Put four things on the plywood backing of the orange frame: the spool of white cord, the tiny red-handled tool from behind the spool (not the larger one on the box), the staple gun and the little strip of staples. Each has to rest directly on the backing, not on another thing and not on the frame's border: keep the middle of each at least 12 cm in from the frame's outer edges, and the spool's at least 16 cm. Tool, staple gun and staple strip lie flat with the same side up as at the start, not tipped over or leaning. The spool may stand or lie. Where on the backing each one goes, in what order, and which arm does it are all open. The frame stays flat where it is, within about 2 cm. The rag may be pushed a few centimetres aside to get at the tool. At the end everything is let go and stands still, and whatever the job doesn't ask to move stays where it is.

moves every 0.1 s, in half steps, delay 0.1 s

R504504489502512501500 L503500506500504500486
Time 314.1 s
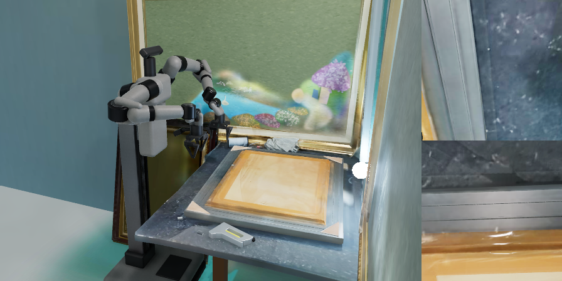C520 R485662646501600500535500594089e409600609 L513675730500600498406500535089e484588802

R508506479503524502500 L503500511500508500486
R512512460508546502500 L511502525501512498492
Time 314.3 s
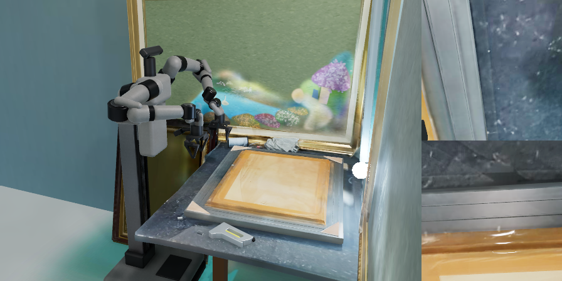C520 R486663644500600500542500591089e408598609 L513674730500600497407501538074e483587802

R515514451510560503500e487456502 L514504536503514499500
R516518437510570506500 L519504546504518500500e473458507
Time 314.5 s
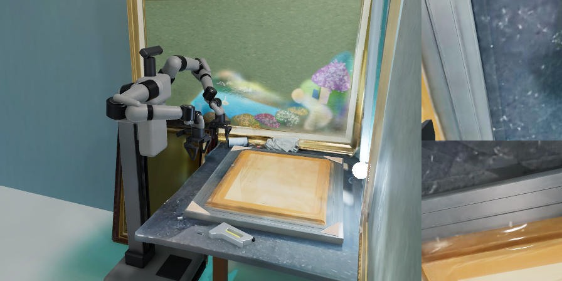C520 R487664641500600503555498583089e407596609 L514675732500600497409501541074e481585803

R516516440513572505500 L521504552504522498500e470456508
R522512439512574503500 L531498558503526495500
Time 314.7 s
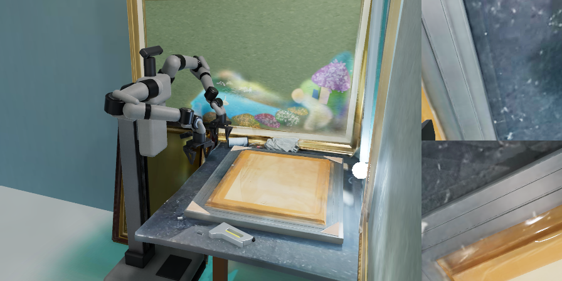C520 R488666634499600507574496567089e406592610 L515676737499600499412499548074e479582804

R518516441511574504500 L536498561503530495500
R516520445511572504500 L531506569505528499500
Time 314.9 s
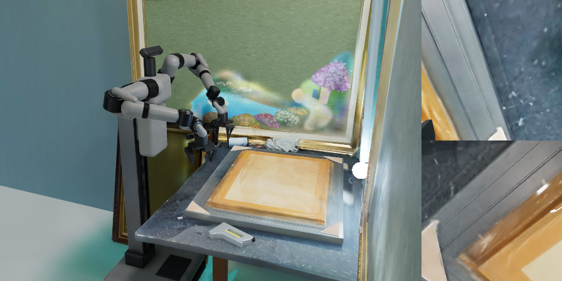C520 R491668626501599511592495539089e405590610 L519676743501600498419502559074e475578806

R519520444512572503500 L529508570505528499500
R520522442513574501500 L531508567504528498500
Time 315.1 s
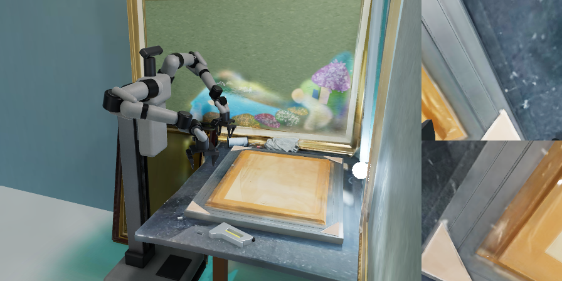C520 R493669620504599514599494514089e405590610 L522676750502600500426502567074e472576807

R520524442513574501500 L528510567504528498500
R521524445513574498500 L526514566504530498500
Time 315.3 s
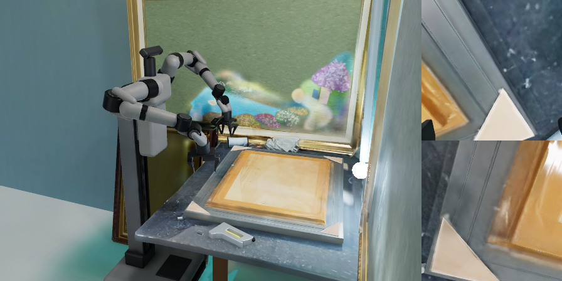C520 R495671613507598516599495487089e405591610 L525677756503600501433501574074e471575808

R523526444514574496500 L525514564504530498500
R522528443512572495500 L527514565504530498500
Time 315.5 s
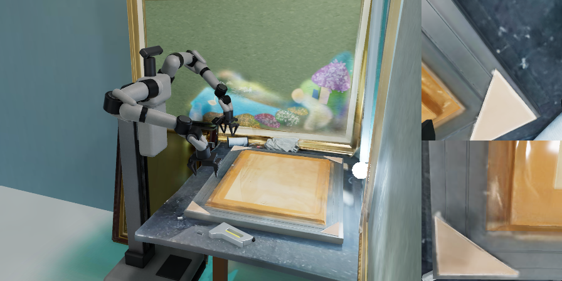C520 R497673606513598517592494461089e406593610 L528678762504600502441501581074e470575808

R524528442510572494500 L525516564502530497500
R525528445510574492500 L524518565502528497500
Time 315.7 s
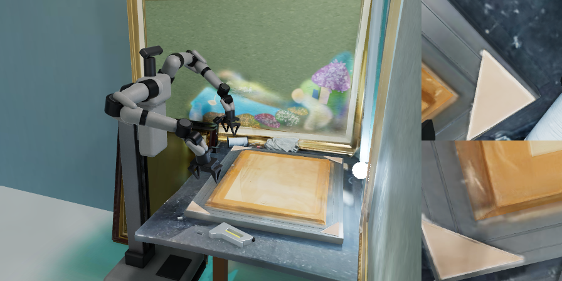C520 R499676600519597516579495438089e407596610 L532679769506600501451502587074e470575808

R526528443511574490500 L523518564503528499500
R526526443509572489500 L524518563503530499500
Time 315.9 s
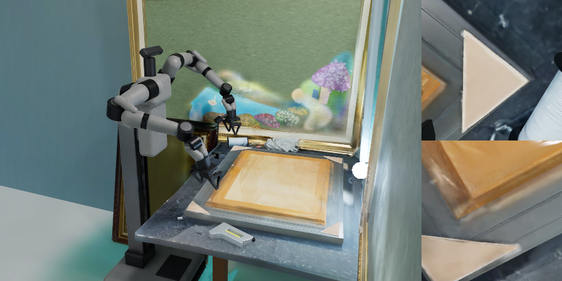C520 R501679593526596512559494420089e409601609 L534680776507600502459501591074e471576809

R525526445507572488500 L526518559503530499500
R525528450507572488500 L521522552503530499500
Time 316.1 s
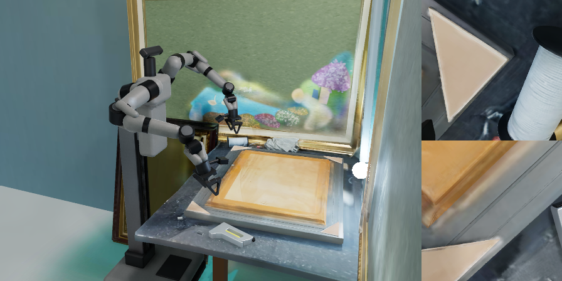C520 R503680588531595507542493410089e410605610 L537681781509600502466501594074e471576808

R525532450505574487500 L519522546501528498500
R524534451505574487500 L514520539500522500500
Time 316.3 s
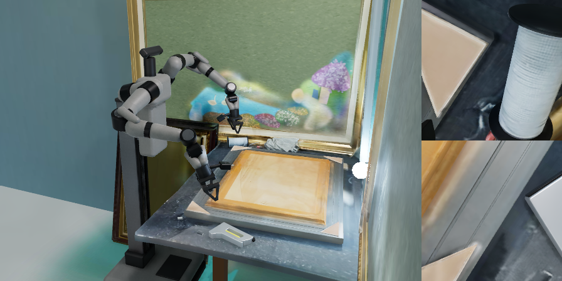C520 R505682581536593499517492402089e412611610 L540682787510599502476501597074e473578808

R522536455508572486500 L512518535502520501500
R522538455508570486500 L507516523502516501500
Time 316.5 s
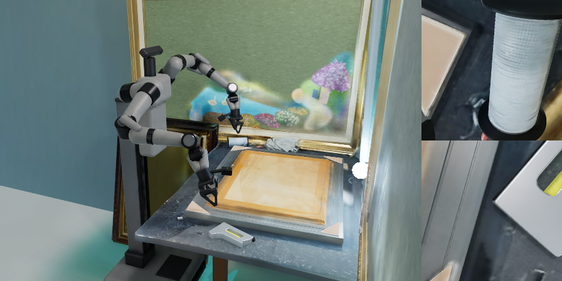C520 R507684575539591489490492401089e416620613 L541683791511599502483500599074e474579808

R524538456508568486500 L507514516500512500500
R522532474509552489500e558556539 L504512509499510502500
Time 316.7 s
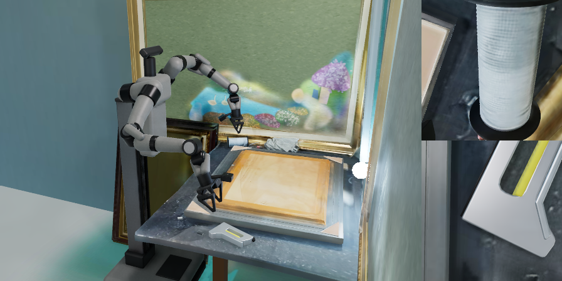C520 R508687568539589479465493406089e421629617 L543684794511599501488500599074e475580808

R521524484507536492500e551534532 L501510505499506502500
R519502488504520493500 L499508502
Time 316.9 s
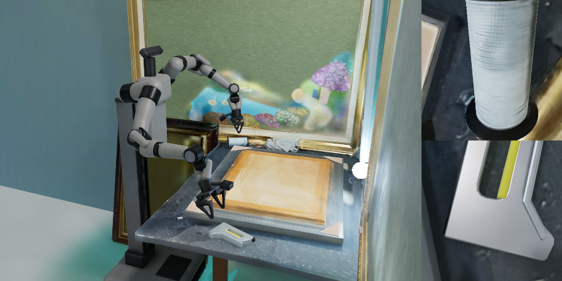C520 R509692566537590475450497414089e426635621 L543684795511599501490500599074e476581808

R516494489501512494500 L497508501502504501500
R505500496501506498500 L498506499
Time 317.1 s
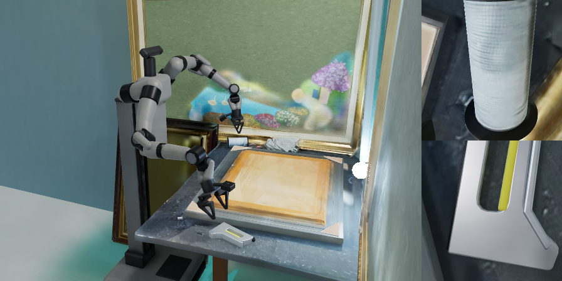C520 R511692565538589474445499417089e429636622 L543685796511599501490500600074e476581808

L498506496
R504496498 L499506495
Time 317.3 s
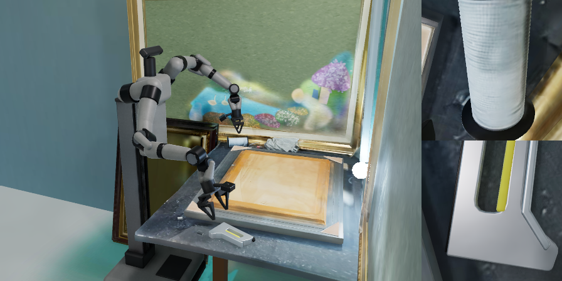C520 R511692565537589474444500417089e430636622 L543685796512599501491500600074e476581808

R502496497 L499506495
R502496497 L498504496
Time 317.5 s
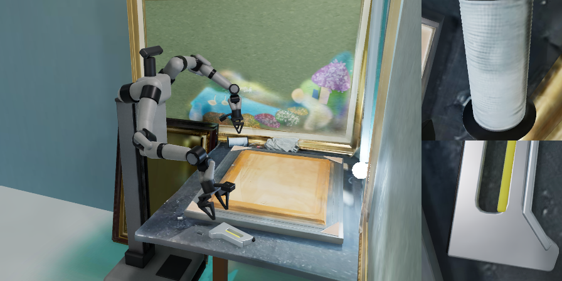C520 R511692565538589474444500417089e430636622 L543685796511599501491500600074e476582808

hold
hold
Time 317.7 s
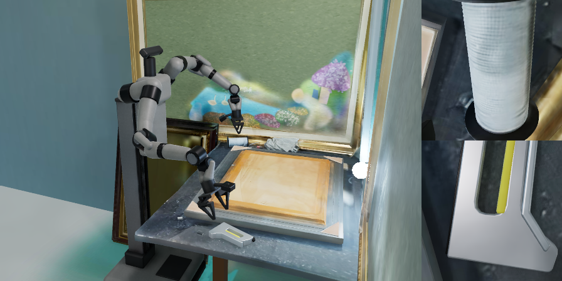C520 R511692564538589474443500418089e430636623 L543685795511599501492500600074e476582807

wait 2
R510514492496508495500 L496516502496500500500
R520528486493514491500 L495532504493500500500
R530548488494518490500 L494550510493498500500
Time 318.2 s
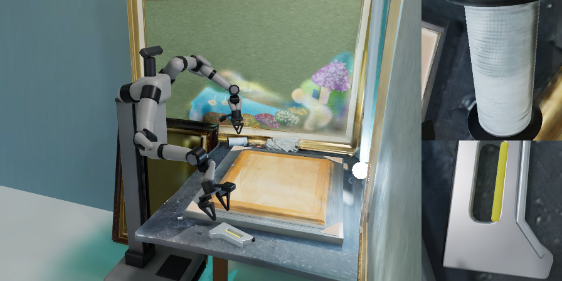C520 R512693562539587470440499420089e431637624 L543687795511599499492502600074e477583807

R535552488493520489500e551524539 L495556509491498499500
R530538492495514493500e545516533 L498548503494500499500
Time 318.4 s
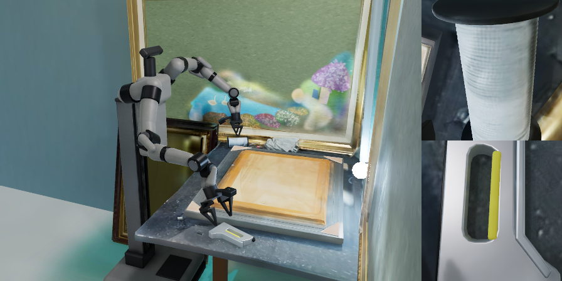C520 R514698560539585464434498425089e435639626 L542692796511599496492505600074e478585807

R526528503501504494500 L499540502
R521516500 L506532497
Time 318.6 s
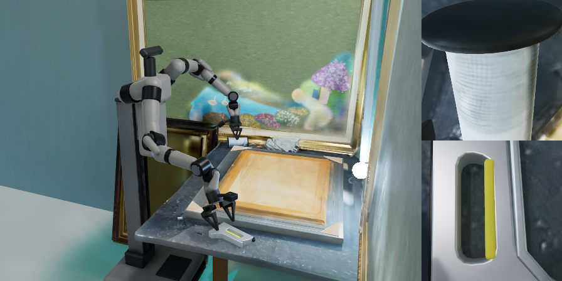C520 R517702559539584461431498428089e439640629 L541697797510599495492506600074e479588807

R515514495 L509530496
R514518499 L505528499
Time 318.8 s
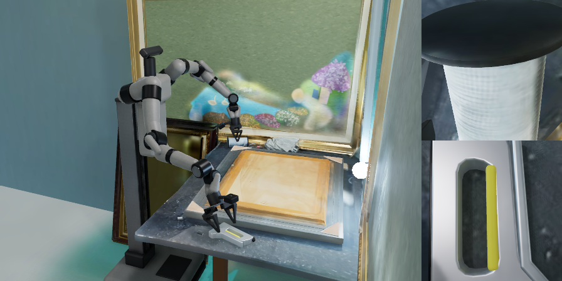C520 R517703557539583460430499428089e441639629 L542700796511599495492506600074e480590807

R517518503e531488511 L505526499
R516514500e529488510 L507522500
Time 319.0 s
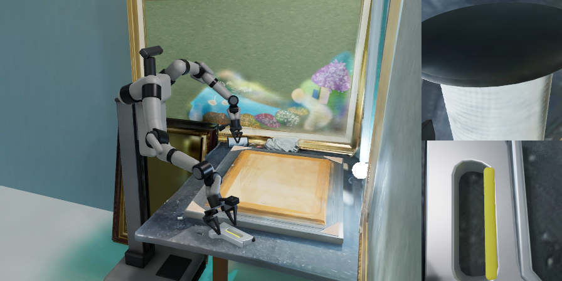C520 R518706557539583460431498428089e444637630 L542703796511599495492506600074e481593806

R517512503 L507516500
R512508503 L505510499
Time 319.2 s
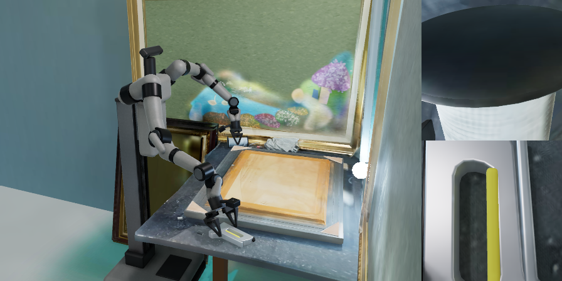C520 R519707557539583461431498428089e446636631 L542704796510599495492506600074e482594806

R511504502 L504506500
R508502502 L503504502
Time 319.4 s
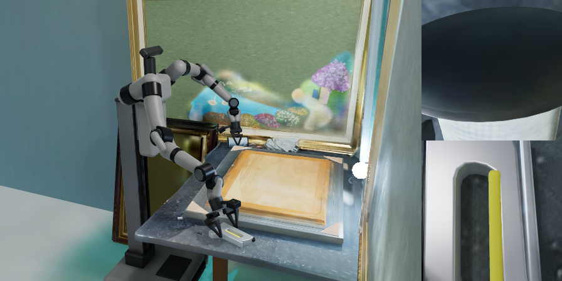C520 R519708556539583461431499428089e448634631 L542705796510599494492506600074e482594806

R507500504 L505502503
R507500504 L506500501
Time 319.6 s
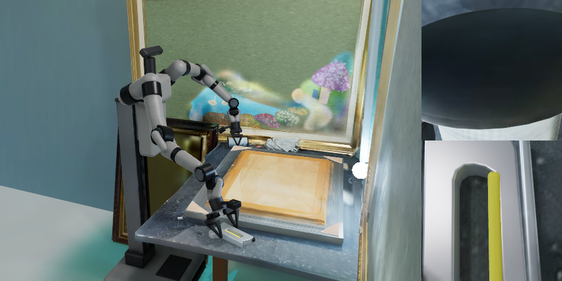C520 R520708556539583461431499428089e448634631 L542706796510599494492506600074e482595806

R507502504 L504500500
R503500502
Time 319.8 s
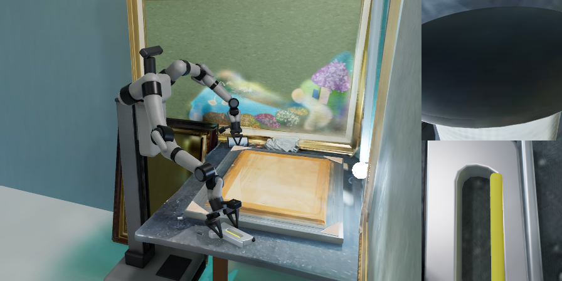C520 R520708556540583461431499428089e449634631 L542706796511599494492506600074e482595805

hold
hold
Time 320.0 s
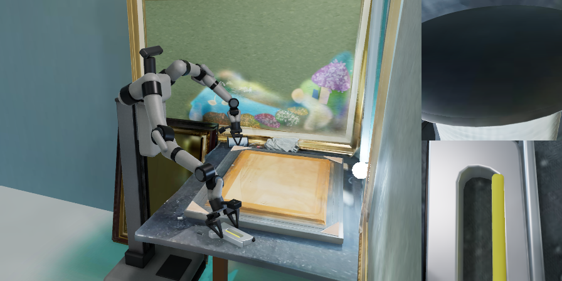C520 R520707556540583461431499428089e449633631 L543706796511599494492506599074e482595805

hold
hold
